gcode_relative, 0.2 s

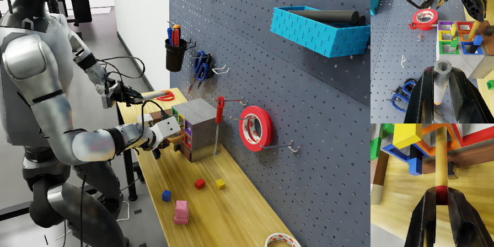R 278 10 61, 57 54 -62, 24 -83 -50, 12. L 218 144 150, 67 -74 0, -1 -1 -100, 15. Camera 162 -711 605, 20 81 -55, 97 -24 0

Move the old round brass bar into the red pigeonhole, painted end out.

T1 G91 G1 X-27.0 Y-8.0 Z2.4 A0.1 B-0.1 C0.0 S0.0
T2 G91 G1 X0.0 Y0.0 Z0.0 A0.0 B0.0 C0.0 S0.0
